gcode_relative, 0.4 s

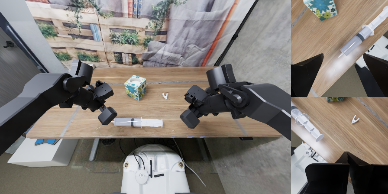R 360 -179 185, 49 18 -85, 63 -75 20, 0. L 373 202 183, 38 -19 -90, -71 -68 -16, 86. Camera 95 21 554, 68 1 -73, -1 -100 -1

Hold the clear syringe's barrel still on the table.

T1 G91 G1 X3.9 Y34.2 Z-49.5 A-3.4 B5.6 C23.4 S0.0
T2 G91 G1 X5.9 Y-24.7 Z-48.4 A-1.6 B7.3 C-25.8 S86.0
